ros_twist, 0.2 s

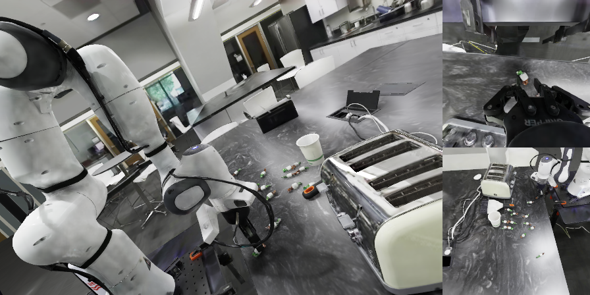R 328 -19 30, 1 0 -100, 3 100 0, 42. Camera 309 -533 512, 13 94 -31, 84 -27 -47

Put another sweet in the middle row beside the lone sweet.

twist: {linear: {x: 0.111, y: 0.138, z: 0.076}, angular: {x: 0.02, y: 0.01, z: 0.18}}
gripper: {position: 0.042}
